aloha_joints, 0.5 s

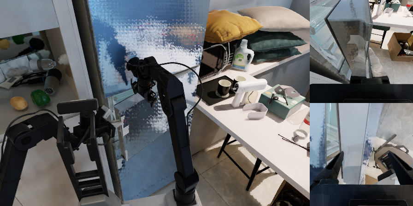R joints 20 110 -111 67 -10 72, 372 -232 66, 38 -2 -92, -75 -59 -30, 100. L joints -53 120 -53 -56 -3 4, 309 -106 -2, 52 -81 -27, -84 -54 0, 9. Camera -436 -106 709, 76 -17 -63, -22 -98 0
[-0.921, 2.097, -0.921, -0.970, -0.049, 0.075, 0.09, 0.349, 1.927, -1.932, 1.166, -0.172, 1.251, 0.99]

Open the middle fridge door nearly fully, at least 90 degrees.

[-0.682, 2.141, -1.044, -0.871, -0.362, 0.145, 0.02, 0.349, 1.927, -1.932, 1.166, -0.173, 1.255, 1.00]
